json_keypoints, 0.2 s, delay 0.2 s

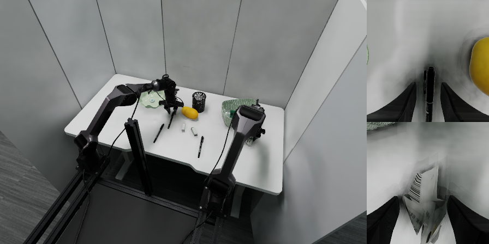R 394 -391 19, 10 -2 -100, 18 -98 4, 59. L 448 63 25, 7 -4 -100, 13 -99 5, 29. Camera -412 -293 945, 64 21 -74, 32 -95 0
{"right": {"points": [382.1, -388.3, 138.9, 386.6, -352.1, 18.0, 400.5, -429.6, 20.9]}, "left": {"points": [438.9, 67.5, 144.8, 450.7, 38.3, 26.4, 444.5, 87.1, 24.1]}}

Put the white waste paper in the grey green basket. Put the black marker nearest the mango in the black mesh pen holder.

{"right": {"points": [382.4, -389.3, 134.0, 387.9, -359.2, 13.3, 399.8, -424.4, 15.8]}, "left": {"points": [439.7, 67.0, 129.5, 451.3, 43.8, 10.9, 446.4, 80.1, 9.0]}}
